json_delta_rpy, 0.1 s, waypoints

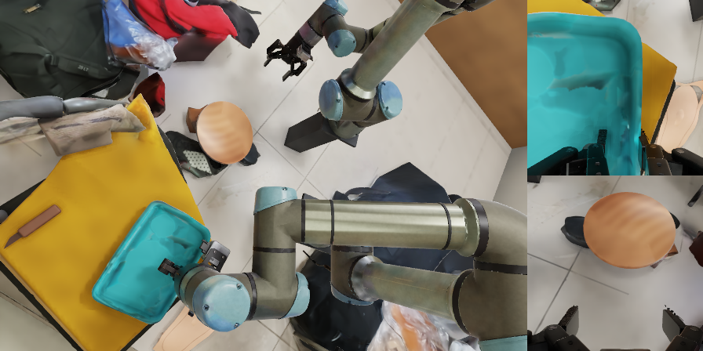R 277 -297 248, 15 46 -88, 99 -1 16, 87. L 413 453 473, 0 1 -100, -97 24 0, 32. Camera 603 389 1247, -36 -27 -89, -86 -28 43

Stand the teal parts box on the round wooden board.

{"right": {"position": {"x": -0.3, "y": 0.0, "z": 0.1}, "rotation": {"roll": 0.2, "pitch": 0.1, "yaw": 0.5}, "grip": 1.00}, "left": {"position": {"x": 0.1, "y": 0.0, "z": 2.7}, "rotation": {"roll": 0.2, "pitch": 0.1, "yaw": -0.4}, "grip": 0.37}}
